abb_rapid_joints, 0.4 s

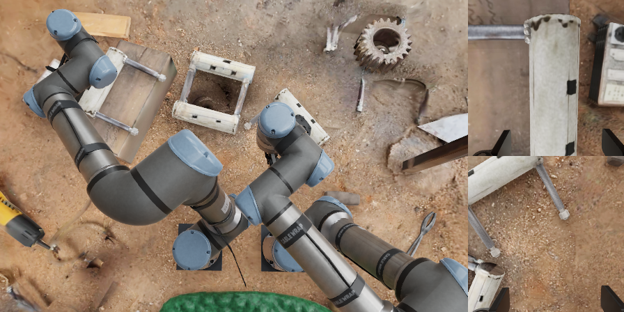R joints -48 -59 -122 -88 88 121, 303 -74 293, 4 -2 -100, -98 -19 -4, 88. L joints -49 -107 -88 -66 95 -117, 556 489 257, 6 17 -98, 37 91 18, 87. Camera 64 6 1257, 22 2 -98, 1 -100 -2
T_ROB_R: MoveAbsJ [-47.9,-58.6,-122.3,-87.6,87.6,120.5], vmax, fine, tool0;
T_ROB_R: g_MoveTo 87.6;
T_ROB_L: MoveAbsJ [-48.9,-106.7,-88.5,-65.6,95.3,-116.8], vmax, fine, tool0;
T_ROB_L: g_MoveTo 87.2;

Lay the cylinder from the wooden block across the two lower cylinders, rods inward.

T_ROB_R: MoveAbsJ [-66.6,-81.4,-123.1,-63.0,85.7,139.5], vmax, fine, tool0;
T_ROB_L: g_MoveTo 87.4;
